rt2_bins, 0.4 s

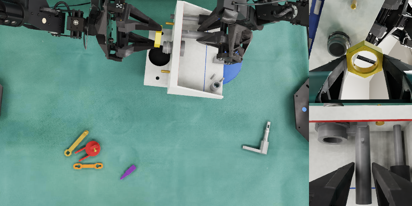R 151 -111 138, 8 68 -73, 99 -12 -1, 17. L 132 -2 169, -9 -100 -1, 41 -5 91, 42. Camera -143 22 801, 20 -4 -98, 2 -100 4

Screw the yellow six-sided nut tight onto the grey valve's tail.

0 128 128 128 128 128 128 255 125 129 118 123 72 128 255
